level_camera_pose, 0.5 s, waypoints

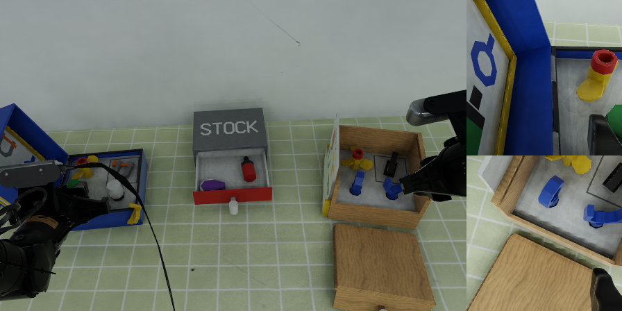R 249 429 329, -12 88 45, 97 0 24, 20. L -281 511 392, -8 47 88, 99 -2 10, 21. Camera 581, -3 74 67, 100 4 0
R562607332488588545597500524020 L430628348492547588599498510021

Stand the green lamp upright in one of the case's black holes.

R562607332488588545597500524019 L430631349493548588600499508011
